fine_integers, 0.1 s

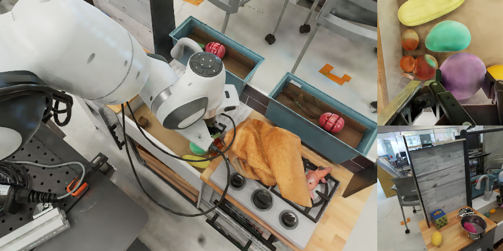R 639 -190 -27, 4 1 -100, -10 99 0, 52. Camera 323 -401 766, 34 29 -90, 65 -76 0
63937,-19004,-2667,-1558,30937,63,5166

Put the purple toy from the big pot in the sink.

64289,-18791,-4840,-2100,30933,-326,1077
